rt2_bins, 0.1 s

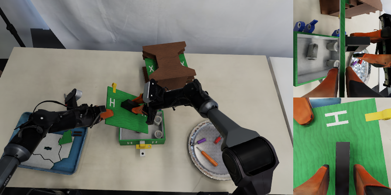R 322 25 203, 2 86 -51, 99 -8 -11, 31. L 277 115 230, 41 -69 -59, 3 -64 77, 6. Camera 7 -12 878, 46 -1 -89, 3 -100 2

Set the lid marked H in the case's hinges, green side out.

0 128 128 128 128 128 128 180 128 128 128 128 128 128 255
